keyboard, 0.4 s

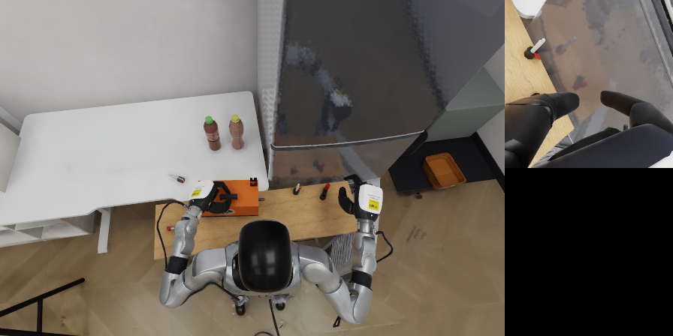R 326 900 404, -40 52 76, 33 -69 65, 25, tips -19 103 186, -19 141 195, -18 101 111, -37 101 107, -57 105 101. L -96 976 389, 78 60 19, -13 -14 98, 15, tips 9 105 187, 12 136 192, 12 102 112, 31 108 109, 50 113 101. Camera 1120, -1 89 46, 100 1 0

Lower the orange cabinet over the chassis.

R> z3 L> d1 f7 q1 x15
